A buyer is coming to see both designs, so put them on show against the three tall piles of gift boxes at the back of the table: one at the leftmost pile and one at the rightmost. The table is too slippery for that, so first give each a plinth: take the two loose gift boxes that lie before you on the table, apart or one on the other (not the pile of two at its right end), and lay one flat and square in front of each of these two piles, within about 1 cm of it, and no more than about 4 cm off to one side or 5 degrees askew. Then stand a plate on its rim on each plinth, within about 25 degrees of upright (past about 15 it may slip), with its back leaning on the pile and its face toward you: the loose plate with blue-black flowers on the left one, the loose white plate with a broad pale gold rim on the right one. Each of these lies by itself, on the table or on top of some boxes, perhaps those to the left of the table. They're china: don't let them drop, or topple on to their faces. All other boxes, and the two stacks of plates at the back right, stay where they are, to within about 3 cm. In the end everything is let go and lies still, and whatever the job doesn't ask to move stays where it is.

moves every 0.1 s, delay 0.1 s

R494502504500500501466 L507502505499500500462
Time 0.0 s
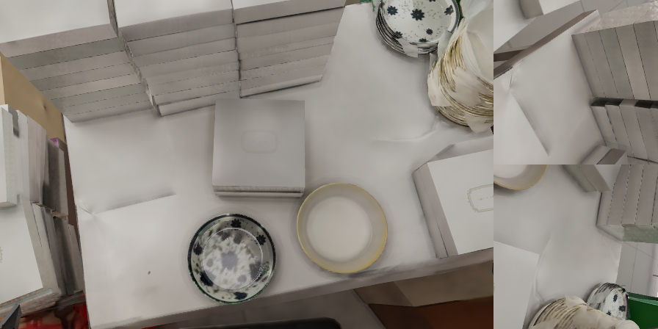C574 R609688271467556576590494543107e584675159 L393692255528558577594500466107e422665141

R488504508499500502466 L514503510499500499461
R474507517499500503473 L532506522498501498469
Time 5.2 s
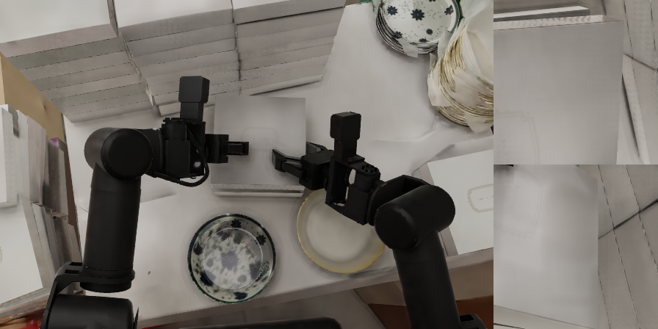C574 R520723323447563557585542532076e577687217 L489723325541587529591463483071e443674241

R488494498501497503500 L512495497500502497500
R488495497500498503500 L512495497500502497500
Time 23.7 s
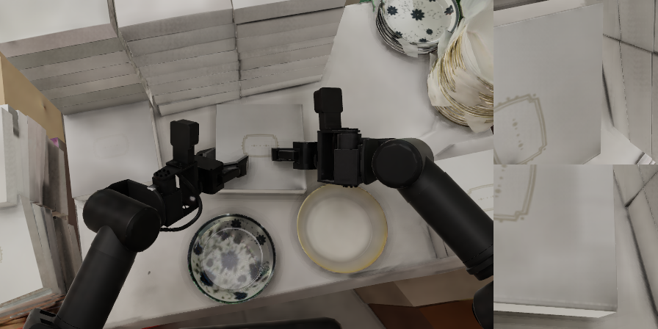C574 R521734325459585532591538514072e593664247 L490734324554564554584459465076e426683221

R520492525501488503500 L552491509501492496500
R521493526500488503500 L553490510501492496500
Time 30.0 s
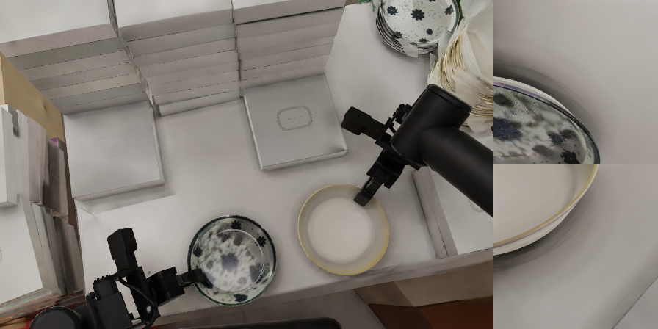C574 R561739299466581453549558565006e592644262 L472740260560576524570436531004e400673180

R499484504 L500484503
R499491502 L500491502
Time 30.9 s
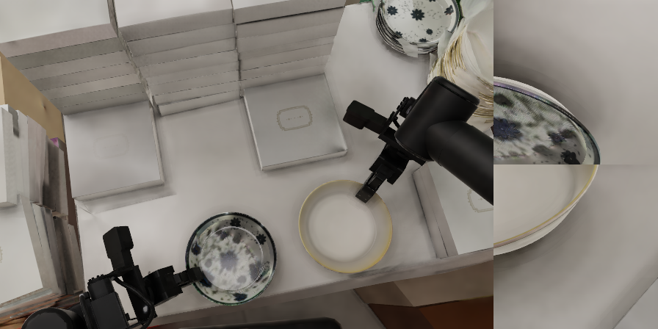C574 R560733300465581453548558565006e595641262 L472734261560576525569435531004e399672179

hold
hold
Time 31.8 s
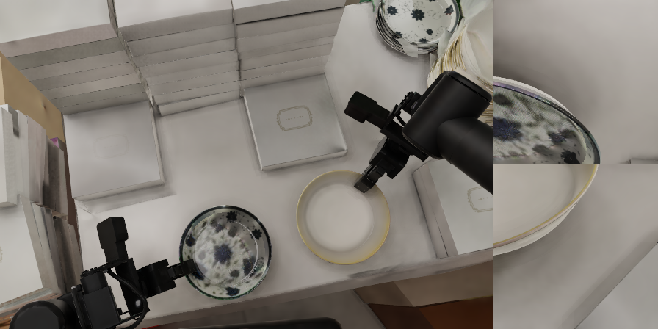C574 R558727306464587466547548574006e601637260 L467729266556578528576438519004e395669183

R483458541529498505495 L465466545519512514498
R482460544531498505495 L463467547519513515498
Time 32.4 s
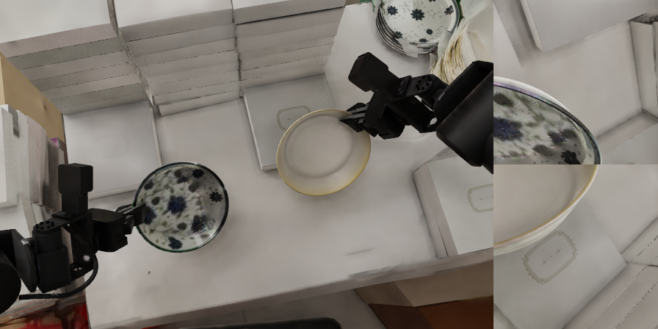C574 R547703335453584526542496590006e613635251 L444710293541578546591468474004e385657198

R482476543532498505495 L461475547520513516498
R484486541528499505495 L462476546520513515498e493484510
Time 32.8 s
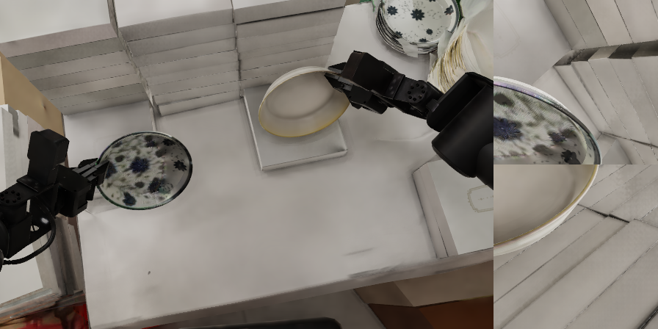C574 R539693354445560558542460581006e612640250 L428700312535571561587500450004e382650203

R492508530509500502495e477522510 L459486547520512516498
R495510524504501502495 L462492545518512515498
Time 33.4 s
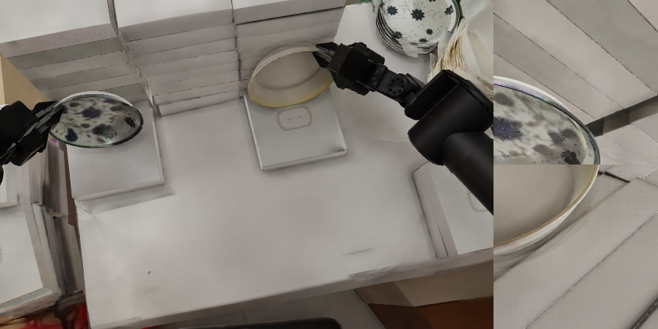C574 R536698367444551565543451576006e601648254 L407695337533558575566543438004e385652211

R499504502 L493510521
R500503501 L496507514
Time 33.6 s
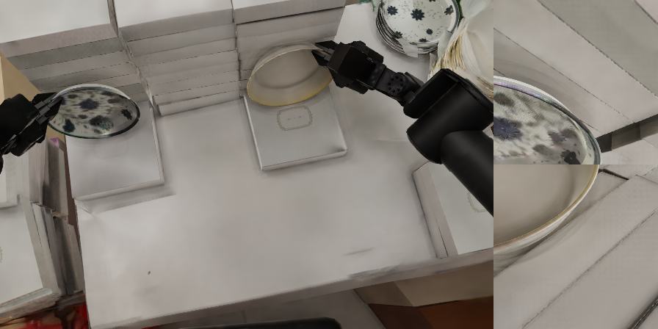C574 R535698367443550565544451576006e600649255 L406697342532557575565544438004e387654216

R500503500 L497506509
R500503500 L497504505
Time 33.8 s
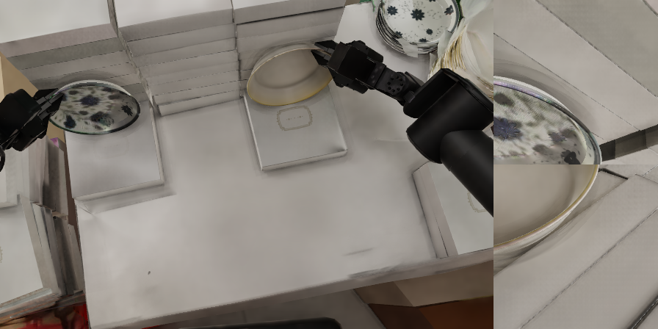C574 R535698367443550565544451576006e600649255 L405699344532557576565544439004e389655218

R500503500 L498503503
R500503500 L498502502
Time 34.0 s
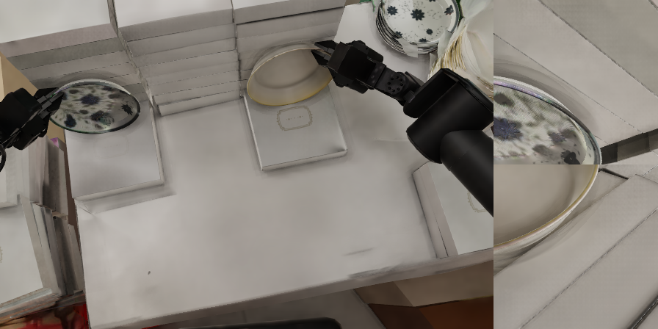C574 R535698367443550565544451576006e600649255 L405699345532557576566544439004e390656219

R500503500 L498501501
R500503500 L498501501
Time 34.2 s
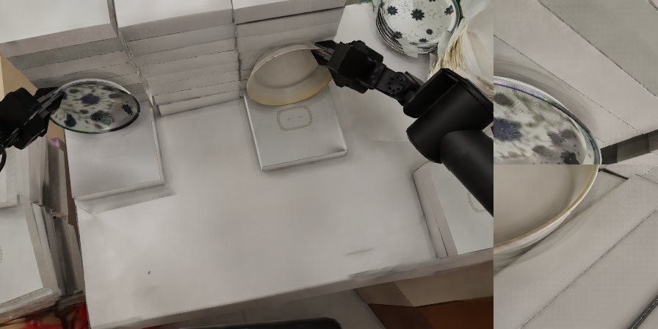C574 R535698367443550565544451576006e600649255 L405699345533556576566544439004e390656219

R500503500 L498501501e502504500
R500503499 L498501501
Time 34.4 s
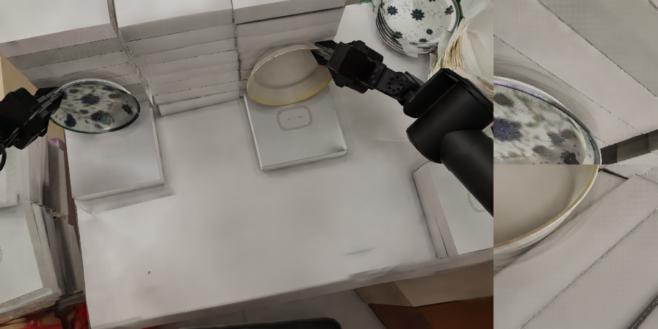C574 R535698367443550565544451576006e600649255 L405699345533556576566544439004e390656219

R500503499 L498501500
R500503500 L498501500
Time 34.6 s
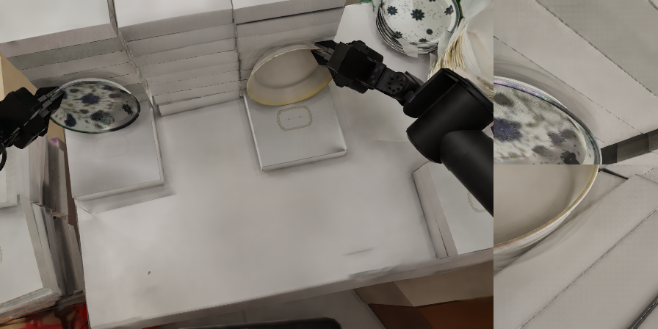C574 R535698367443550565544451576006e600649255 L405699346532556576565545439004e390656219

R500503500 L498501500
R500503500
R500503500
R500503499
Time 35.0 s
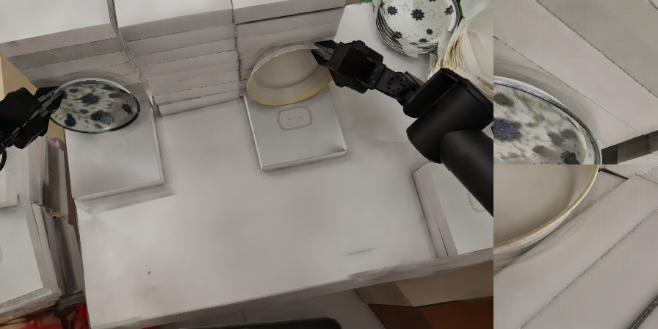C574 R535698367443550565543451576006e600649255 L405699346532556576565545439004e390656219

R500503499
R500503500
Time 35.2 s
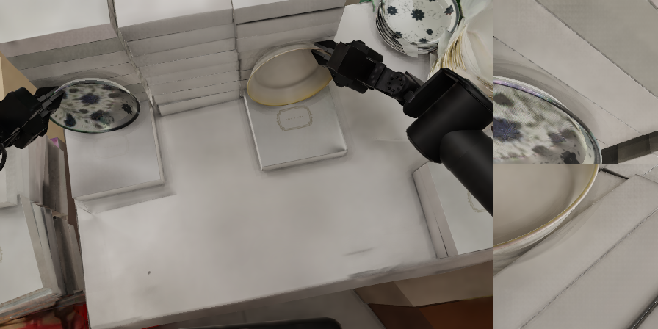C574 R535698367443550565543451576006e600649255 L405699346532556576565545439004e391657219

R500502500
R500501500 L500501500
R500501500500500499514 L500501500500500500514
R500501500500500499512 L501500500500500500514
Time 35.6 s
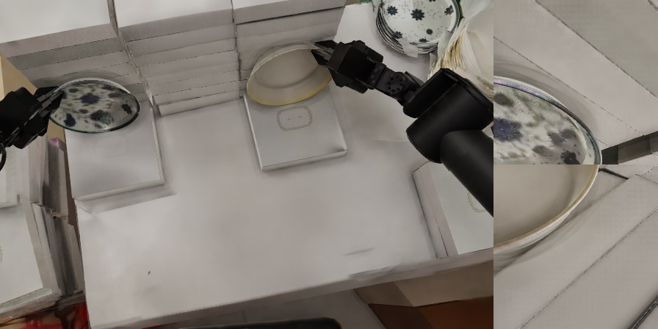C574 R535698368443550565543451576007e600649255 L405699346532556576565545439005e391657219

R500500500500500500509 L502499500500500499511
L503499500
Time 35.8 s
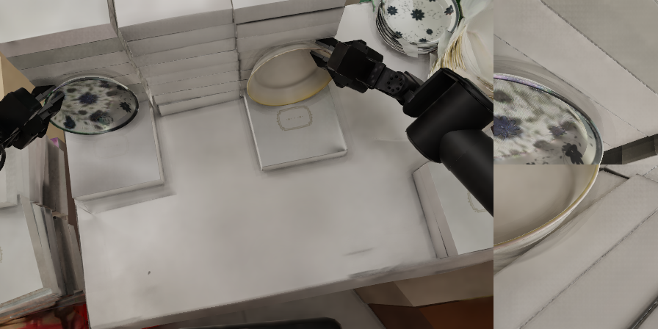C574 R535698368443550565543451576016e600649255 L404700346531557576565545439015e391657219

R502499497 L501496497
R504497495 L500494495
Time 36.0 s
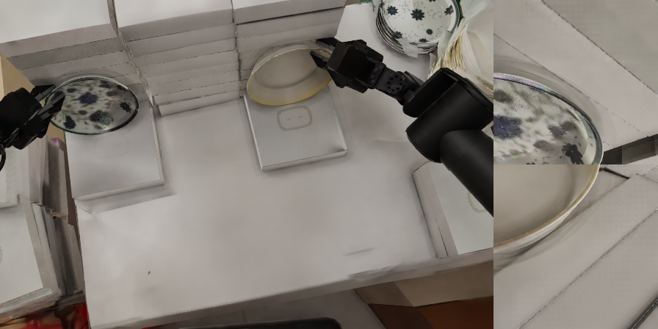C574 R535698368443550565543451576016e600649255 L404700345532557576566545439016e390657219

R509494489 L494489488
R512491484 L492486483
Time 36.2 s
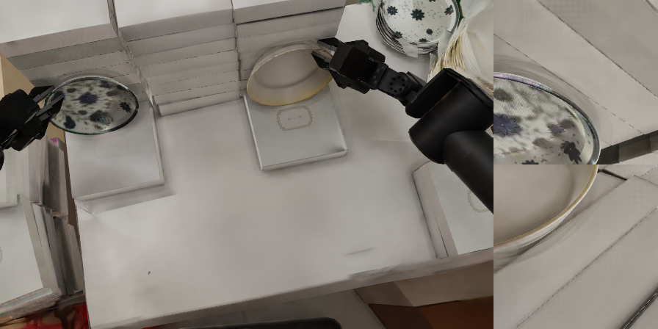C574 R536697366443550565543451576016e602648254 L404698344532556576566545439016e389656217

R516486480 L490483478
R518484477 L490482475
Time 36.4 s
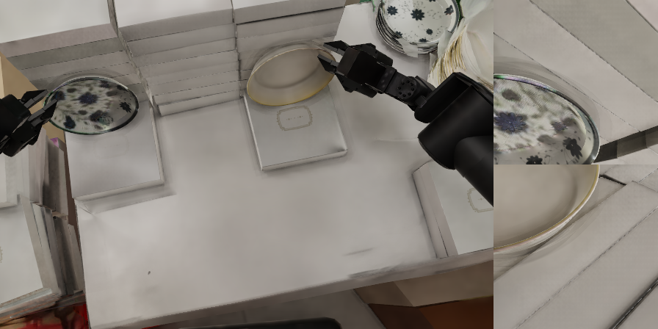C574 R538695364443550565543451575016e605647252 L402696341532556576566545439016e387654214

R515487481 L491486480
R510492485 L494490486
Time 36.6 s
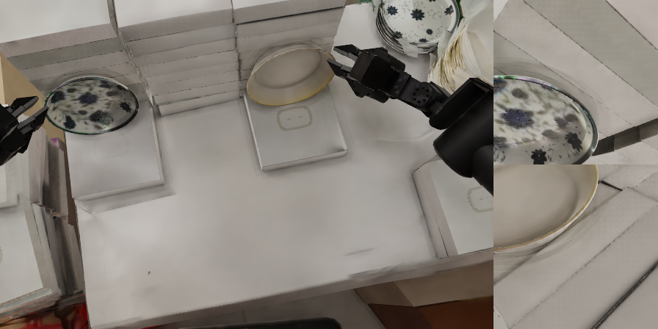C574 R543691359443550565543451575016e612644248 L400692335532556576566545440016e383650208

R504497492 L499495492
R502500497 L501498497
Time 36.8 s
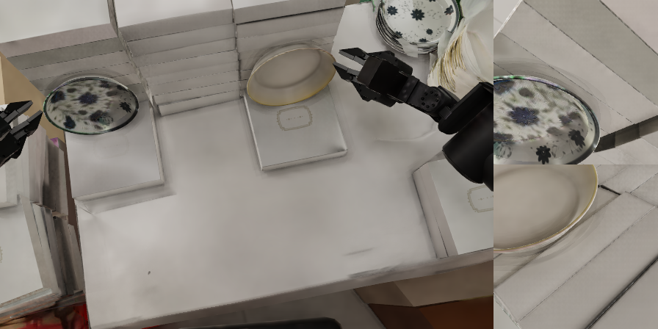C574 R545690357443550565543451575016e614643246 L399690333532557576566545439016e381647206

L502499500
L502498500
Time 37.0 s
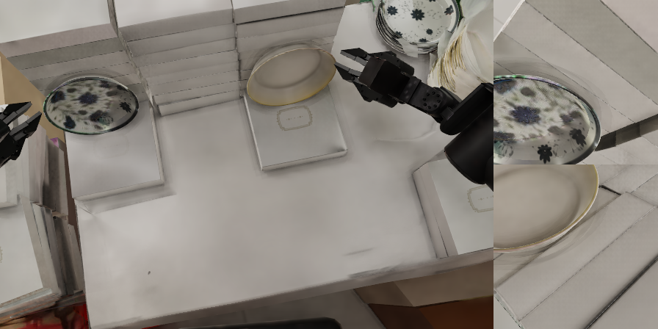C574 R545689356443550565543450575016e614643245 L399690332532557576566545439016e381647206

L502498500
hold
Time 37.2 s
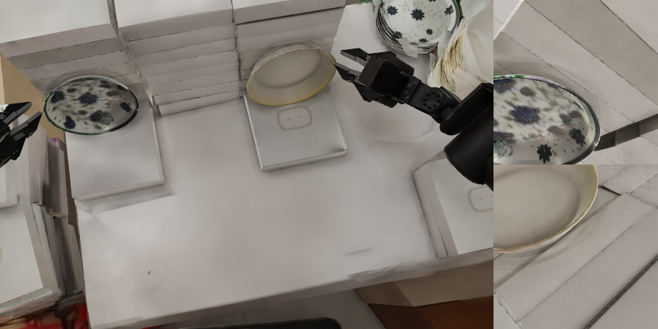C574 R545689356443550565543451575016e614643245 L399690332532557576566545439016e381647206

hold
hold
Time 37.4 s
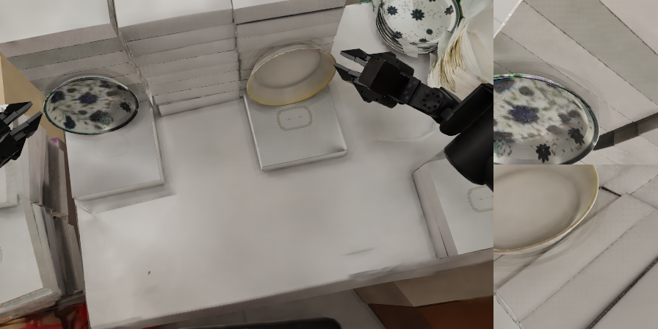C574 R545690356443550565543451576016e615643245 L399690332532556576566545439016e381647206

hold
hold
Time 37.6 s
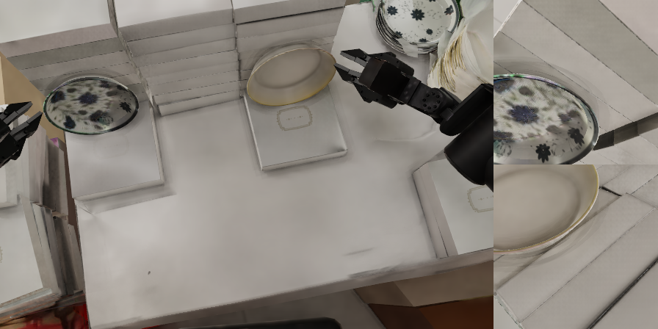C574 R545690356443550565543451576016e615643245 L399690332532556576566545439016e381647206

hold
hold
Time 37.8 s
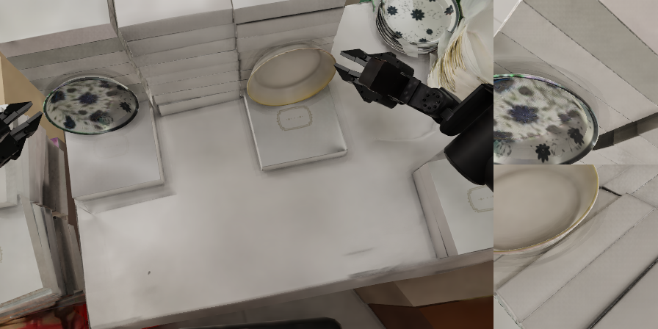C574 R545690356443550565543451576016e615643245 L399690332532556576566545439016e381647206

hold
hold
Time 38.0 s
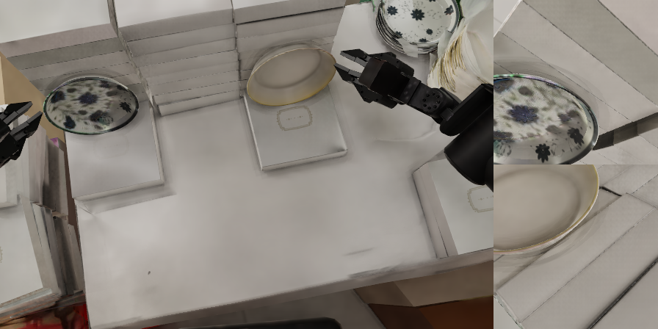C574 R545690356443550565543451576016e615643245 L399690332532556576566545439016e381647206

hold
hold
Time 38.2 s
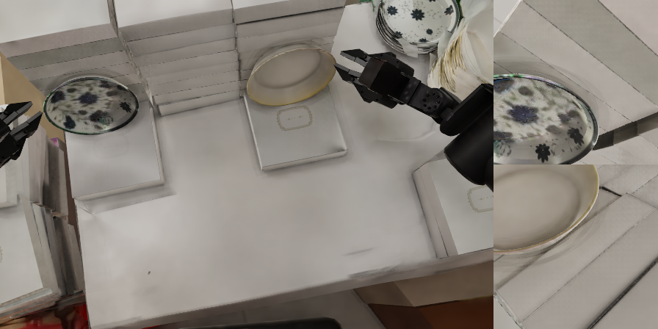C574 R545690356443550565543451576016e615643245 L399690332532556576566545439016e381647206

hold
hold
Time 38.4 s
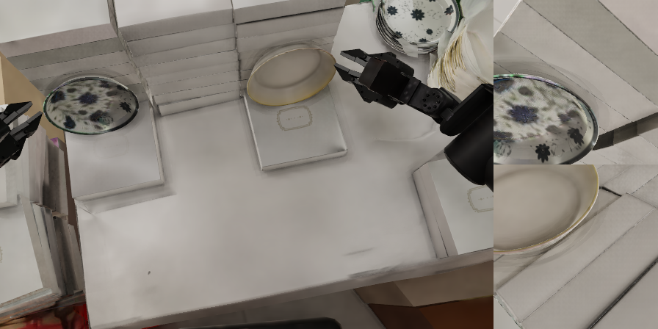C574 R545690356443550565543451576016e615643245 L399690332532556576566545439016e381647206

done
